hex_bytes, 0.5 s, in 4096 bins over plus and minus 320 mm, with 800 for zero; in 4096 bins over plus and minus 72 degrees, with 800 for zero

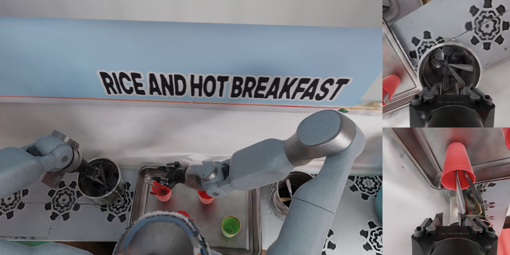R -145 1058 412, -72 63 29, -37 0 -93, 30. L -353 1042 411, 10 98 18, -88 0 48, 30. Camera 1232, -1 87 50, 100 1 0

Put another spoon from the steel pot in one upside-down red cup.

88C78858879988F7A3B1A78E7D3A4E80B7FB83FB26
